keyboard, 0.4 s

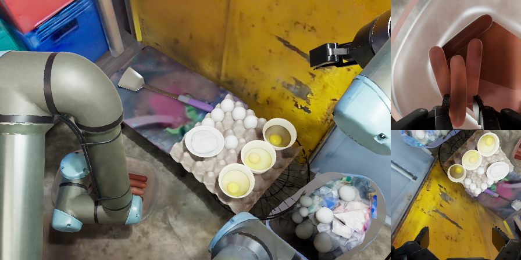R 263 505 400, -1 88 48, -100 2 -7, 87. L -353 1190 348, -15 99 -1, 90 14 42, 36. Camera 1232, 1 89 46, 100 -1 0

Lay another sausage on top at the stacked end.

L> x16
